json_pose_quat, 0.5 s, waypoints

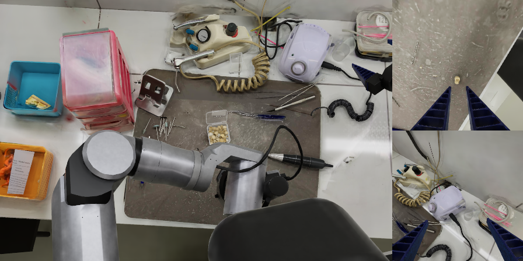R 443 -417 198, 76 31 -57, 38 -92 0, 103. L 205 -40 40, -1 -1 -100, -100 -7 1, 27. Camera 135 57 1072, 24 -5 -97, -21 -98 0
{"right": {"position": [0.443, -0.417, 0.198], "rotation": [0.089, -0.869, -0.173, -0.454], "gripper": 0.103}, "left": {"position": [0.205, -0.040, 0.040], "rotation": [0.007, 0.732, -0.681, -0.001], "gripper": 0.027}}

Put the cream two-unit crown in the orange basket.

{"left": {"position": [0.207, -0.041, 0.028], "rotation": [0.000, 0.698, -0.716, -0.001], "gripper": 0.028}}
